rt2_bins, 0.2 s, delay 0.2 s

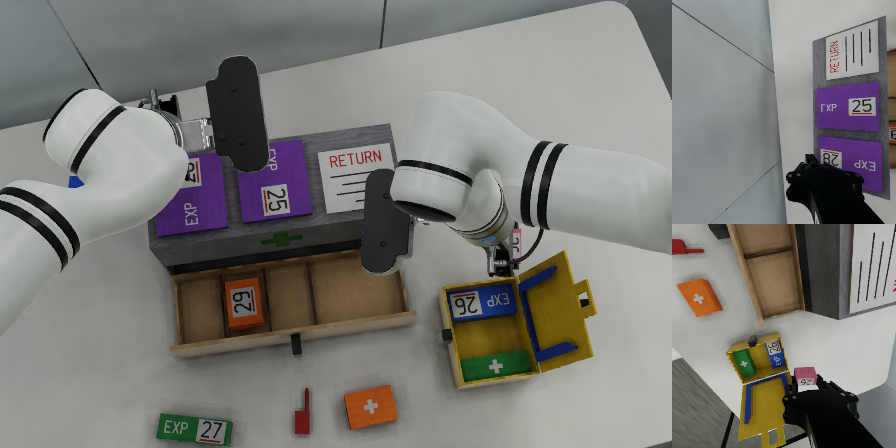R 373 -210 109, 3 -39 -92, 96 -25 14, 39. L 559 128 160, 46 -4 -88, -88 6 -47, 0. Camera 164 37 900, 33 -7 -94, -22 -98 0

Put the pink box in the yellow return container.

0 119 129 125 123 134 133 112 128 128 128 128 128 128 255
